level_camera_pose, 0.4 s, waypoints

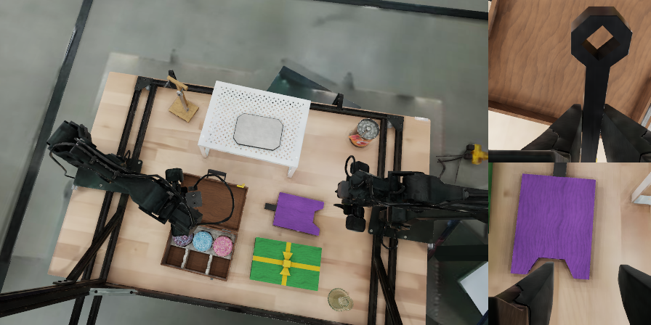R 268 929 156, -46 89 8, 17 0 99, 34. L -178 994 158, 17 97 18, 13 16 -98, 9. Camera 1147, 0 96 27, 100 0 0
R567732289454589508517500599034 L456748289517597518513516402009

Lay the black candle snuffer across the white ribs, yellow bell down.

L465761256483598502483499402000
